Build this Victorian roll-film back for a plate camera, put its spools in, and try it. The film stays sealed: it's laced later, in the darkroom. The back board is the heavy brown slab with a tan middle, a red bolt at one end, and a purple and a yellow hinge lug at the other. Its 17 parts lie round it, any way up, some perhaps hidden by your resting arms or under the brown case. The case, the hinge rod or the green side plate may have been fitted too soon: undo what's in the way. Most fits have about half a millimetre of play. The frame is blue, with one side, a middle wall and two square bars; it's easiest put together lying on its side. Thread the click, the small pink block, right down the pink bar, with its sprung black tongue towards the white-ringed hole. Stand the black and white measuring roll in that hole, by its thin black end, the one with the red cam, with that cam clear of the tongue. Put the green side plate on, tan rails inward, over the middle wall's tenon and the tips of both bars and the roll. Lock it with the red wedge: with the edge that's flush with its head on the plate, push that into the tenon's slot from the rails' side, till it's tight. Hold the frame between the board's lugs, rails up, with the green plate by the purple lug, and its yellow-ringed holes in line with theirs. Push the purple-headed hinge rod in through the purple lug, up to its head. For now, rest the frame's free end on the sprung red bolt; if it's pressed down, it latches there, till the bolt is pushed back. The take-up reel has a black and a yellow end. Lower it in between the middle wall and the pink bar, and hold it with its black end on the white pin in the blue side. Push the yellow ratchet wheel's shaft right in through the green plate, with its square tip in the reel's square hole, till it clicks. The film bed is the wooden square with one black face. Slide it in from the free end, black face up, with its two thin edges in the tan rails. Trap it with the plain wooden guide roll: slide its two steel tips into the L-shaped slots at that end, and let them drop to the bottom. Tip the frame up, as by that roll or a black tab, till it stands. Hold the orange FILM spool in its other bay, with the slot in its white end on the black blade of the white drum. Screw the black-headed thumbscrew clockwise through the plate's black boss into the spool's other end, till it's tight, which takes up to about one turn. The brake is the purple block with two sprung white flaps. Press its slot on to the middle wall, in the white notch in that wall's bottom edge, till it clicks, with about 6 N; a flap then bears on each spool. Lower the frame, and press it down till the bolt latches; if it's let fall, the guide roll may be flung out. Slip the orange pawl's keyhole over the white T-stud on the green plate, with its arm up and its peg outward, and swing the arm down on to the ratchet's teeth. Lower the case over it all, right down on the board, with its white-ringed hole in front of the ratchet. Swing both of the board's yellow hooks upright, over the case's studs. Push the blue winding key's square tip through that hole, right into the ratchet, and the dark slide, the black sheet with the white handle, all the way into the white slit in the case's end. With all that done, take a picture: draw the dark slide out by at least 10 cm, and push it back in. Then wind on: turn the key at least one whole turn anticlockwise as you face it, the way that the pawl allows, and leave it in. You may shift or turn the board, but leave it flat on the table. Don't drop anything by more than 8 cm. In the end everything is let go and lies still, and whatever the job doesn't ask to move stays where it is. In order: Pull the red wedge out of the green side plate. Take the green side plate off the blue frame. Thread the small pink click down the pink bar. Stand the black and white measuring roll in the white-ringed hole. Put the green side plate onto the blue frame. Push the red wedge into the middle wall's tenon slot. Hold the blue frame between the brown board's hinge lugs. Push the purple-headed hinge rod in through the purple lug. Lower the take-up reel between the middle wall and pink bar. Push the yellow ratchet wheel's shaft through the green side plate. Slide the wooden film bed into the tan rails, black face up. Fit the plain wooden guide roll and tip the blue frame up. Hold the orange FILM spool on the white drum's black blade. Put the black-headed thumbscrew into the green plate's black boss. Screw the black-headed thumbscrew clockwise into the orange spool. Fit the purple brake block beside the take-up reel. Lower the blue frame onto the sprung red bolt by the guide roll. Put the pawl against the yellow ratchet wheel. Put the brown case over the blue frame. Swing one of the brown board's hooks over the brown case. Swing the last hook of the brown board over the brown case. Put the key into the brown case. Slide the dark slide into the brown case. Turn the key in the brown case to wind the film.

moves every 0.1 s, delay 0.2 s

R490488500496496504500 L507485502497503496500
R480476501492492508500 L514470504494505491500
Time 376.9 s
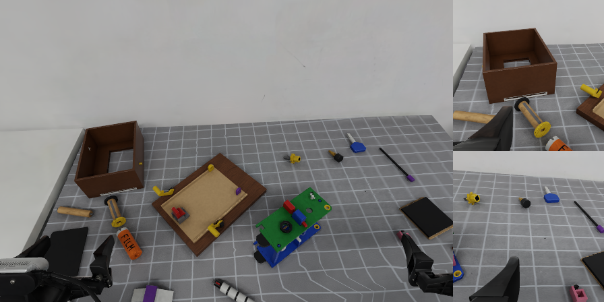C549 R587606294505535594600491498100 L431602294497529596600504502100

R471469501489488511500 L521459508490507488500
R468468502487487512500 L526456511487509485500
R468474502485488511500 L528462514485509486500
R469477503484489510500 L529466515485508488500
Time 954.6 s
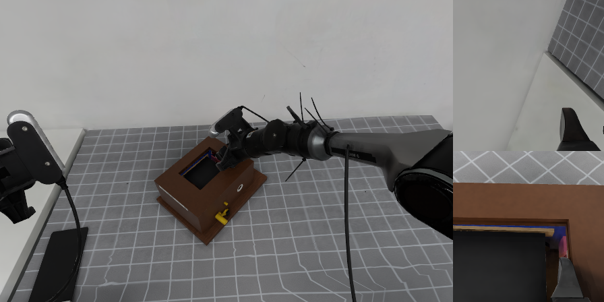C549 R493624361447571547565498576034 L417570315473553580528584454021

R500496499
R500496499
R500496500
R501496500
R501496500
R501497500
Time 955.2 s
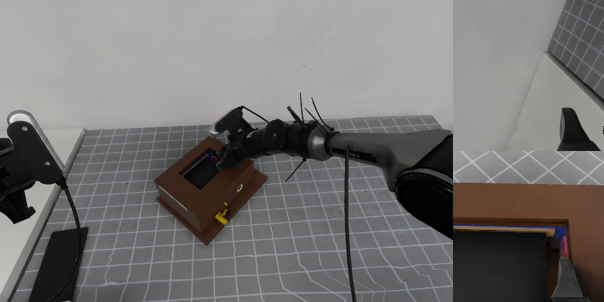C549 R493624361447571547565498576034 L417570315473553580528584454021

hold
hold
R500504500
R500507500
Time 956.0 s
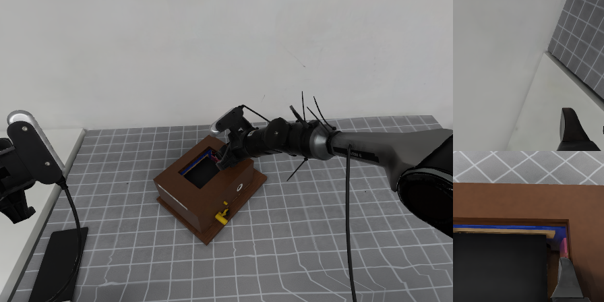C549 R493623361446570547565499576034 L417570315473553580528584454021

R501511501
R501511501
R501510501
R501510501
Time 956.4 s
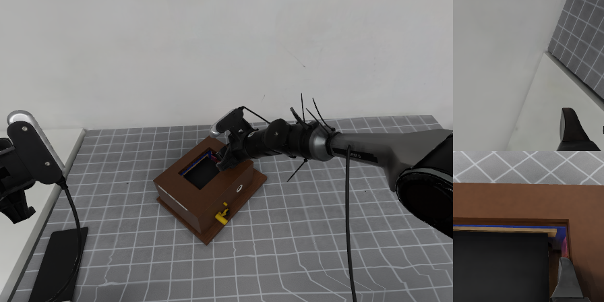C549 R493624361446570547565500576034 L417570315473553580528584454021

R500511501
R501511501
R501511501
R500500500500500500490
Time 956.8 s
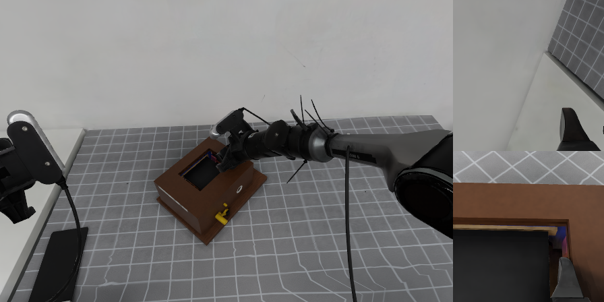C549 R493624361446570547565500576034 L417570315473553580528584454021

hold
hold
hold
hold
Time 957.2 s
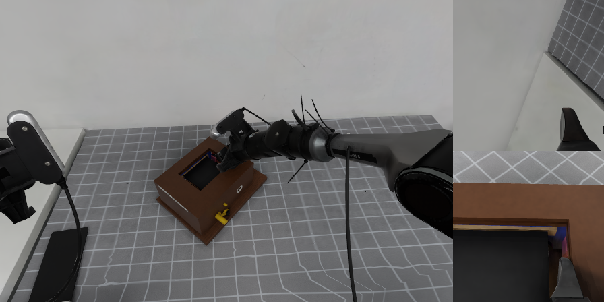C549 R493624361445569547565500576034 L417570315473553580528584454021

R500502500
R500502500
hold
hold
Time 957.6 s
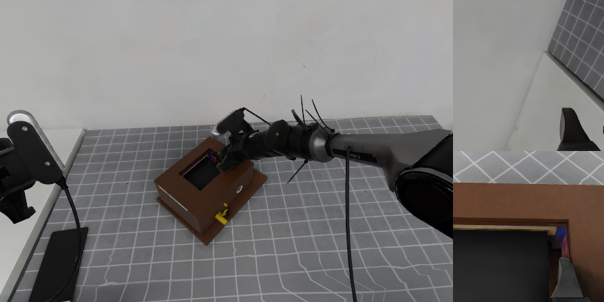C549 R493624361446570547565500576034 L417570315473553580528584454021

hold
hold
R500501501
R500501501500499498490
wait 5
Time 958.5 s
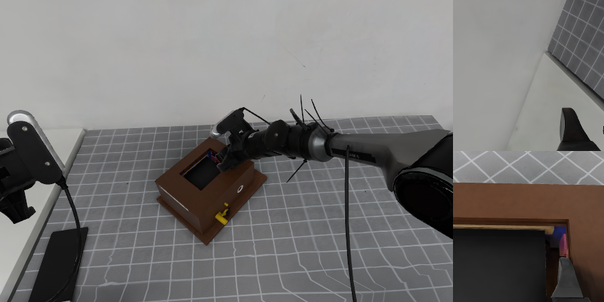C549 R494625361446570547565499576034 L417570315473553580528584454021

R499501500
R499503500
R499504500
R499505499
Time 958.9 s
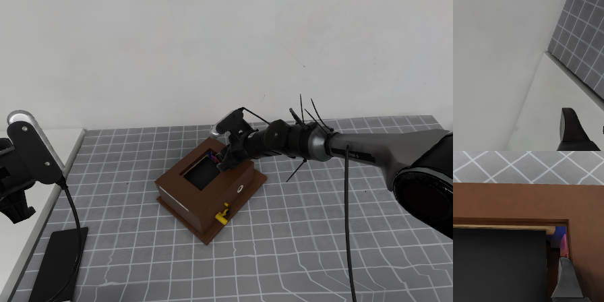C549 R493625361446570547565499576034 L417570315473553580528584454021

R499506499
R500500500
R500500500
hold
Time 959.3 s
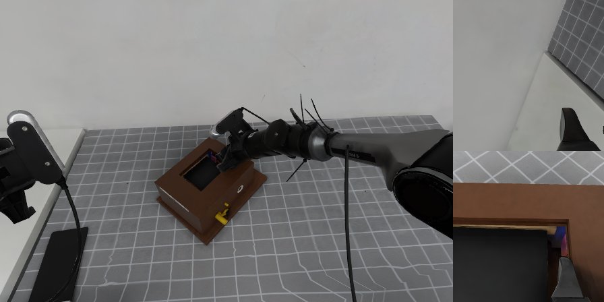C549 R493625361446570546564499576034 L417570315473553580528584454021

hold
hold
hold
R499502501
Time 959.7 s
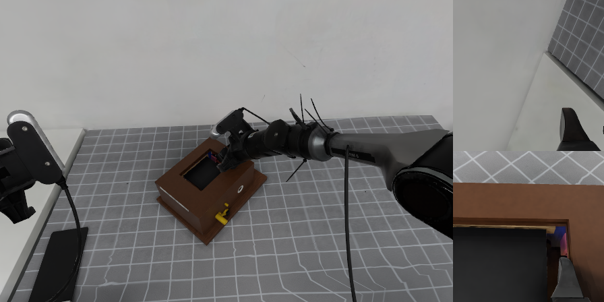C549 R493625361446571546565499576034 L417570315473553580528584454021

R498504501
R498503502
R497503503
R499502504
R501502504
R502503504
R503503503
R502503501
R502503499
